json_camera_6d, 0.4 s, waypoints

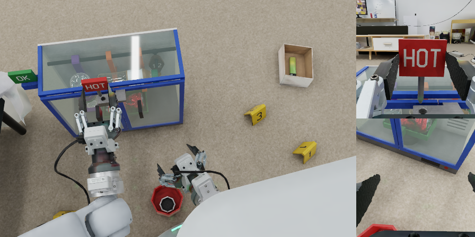R -17 101 1033, -44 -46 77, 85 -50 19, 100. L -187 -69 827, -14 -98 17, 99 -13 5, 56. Camera 1172, 0 -35 -94
{"right": {"position": [-0.017, 0.101, 1.033], "rotation": [-0.298, -0.735, -0.609, 0.847, -0.498, 0.187], "gripper": 0.100}, "left": {"position": [-0.187, -0.069, 0.827], "rotation": [0.029, -0.171, -0.985, 0.990, -0.129, 0.051], "gripper": 0.056}}

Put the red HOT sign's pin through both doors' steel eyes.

{"right": {"position": [-0.017, 0.101, 1.033], "rotation": [-0.298, -0.732, -0.613, 0.847, -0.499, 0.184], "gripper": 0.101}, "left": {"position": [-0.186, -0.066, 0.839], "rotation": [0.030, -0.170, -0.985, 0.991, -0.122, 0.051], "gripper": 0.015}}
